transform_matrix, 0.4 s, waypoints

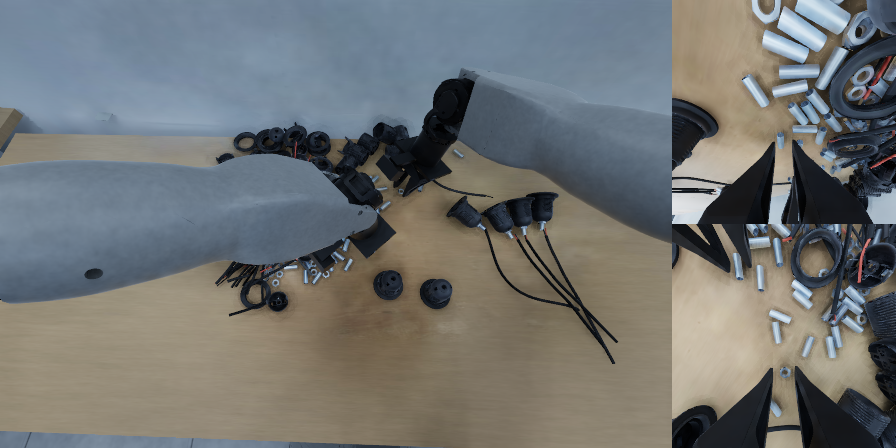R 596 12 21, -21 27 -94, 80 60 -1, 26. L 483 82 20, 18 -19 -96, 73 68 0, 20. Base. Head 0 62. Camera 247 121 573, 42 4 -91, 8 -100 -1
right matrix: -0.563 0.799 -0.213 0.596 0.753 0.601 0.266 0.012 0.341 -0.010 -0.940 0.021; gripper: 0.026
left matrix: -0.656 0.733 0.181 0.483 0.707 0.681 -0.192 0.082 -0.264 0.002 -0.965 0.020; gripper: 0.020
base: 0.000 0.000 0.000
head: 0.000 1.089

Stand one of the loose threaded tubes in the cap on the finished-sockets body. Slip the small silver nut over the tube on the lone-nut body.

right matrix: -0.567 0.794 -0.217 0.595 0.749 0.607 0.264 0.012 0.341 -0.013 -0.940 0.015
left matrix: -0.656 0.735 0.171 0.479 0.711 0.678 -0.187 0.084 -0.254 -0.001 -0.967 0.013
head: 0.000 1.090
